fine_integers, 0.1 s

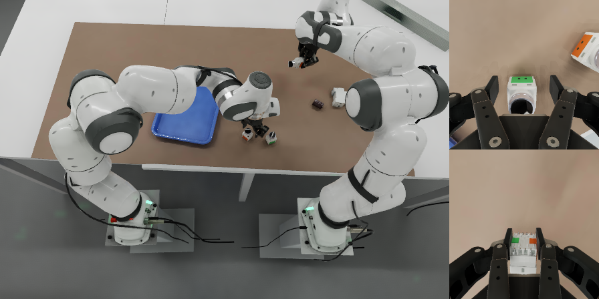R 621 -303 98, 0 8 -100, -95 -33 -3, 33. L 305 -81 37, 1 -1 -100, -64 -77 0, 64. Camera -202 12 1022, 39 1 -92, 4 -100 0
62136,-30265,9760,-25039,17845,667,3318,30507,-8076,3709,29456,-10674,195,6432

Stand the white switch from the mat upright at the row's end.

57100,-29606,12610,-23761,17705,2212,6,30213,-7738,9255,29400,-9977,333,6373
